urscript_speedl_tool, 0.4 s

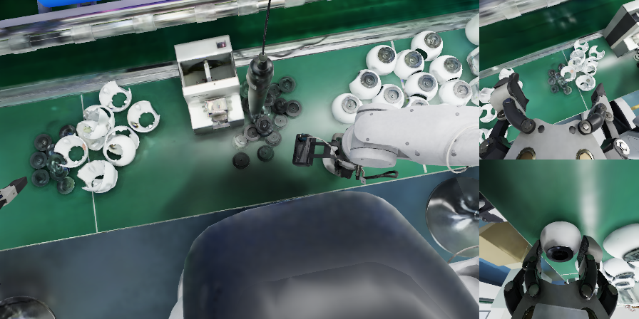R 239 883 140, 1 100 0, 16 0 99, 71. L -448 673 85, 15 59 79, 98 3 -20, 121. Camera 902, 0 99 15, 100 0 0

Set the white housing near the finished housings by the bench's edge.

speedl(in_tool([-0.003, 0.000, 0.009, 0.00, 0.00, 0.00]), a=5) # right
rq_move(119) # right
speedl(in_tool([0.000, 0.000, 0.000, 0.00, 0.00, 0.00]), a=5) # left
rq_move(0) # left
